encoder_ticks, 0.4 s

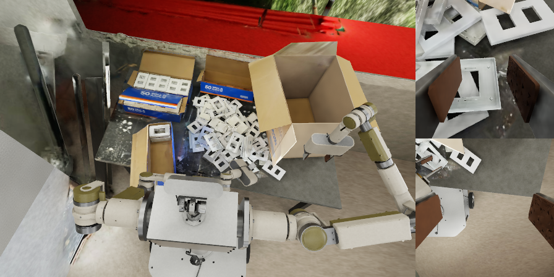R joints 32 14 -110 108 116 38, 310 -475 395, 1 -1 -100, -1 -100 1, 84. L joints 48 109 -74 -11 59 -49, 362 -272 59, 42 -55 -72, -78 -62 2, 44. Camera -148 -43 1386, 45 3 -89, 8 -100 1
2415,2209,801,3279,3370,2482,84,2599,3289,1211,1922,2722,1490,44

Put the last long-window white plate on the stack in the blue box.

2415,2209,801,3279,3370,2482,84,2640,3296,1254,1960,2687,1497,41
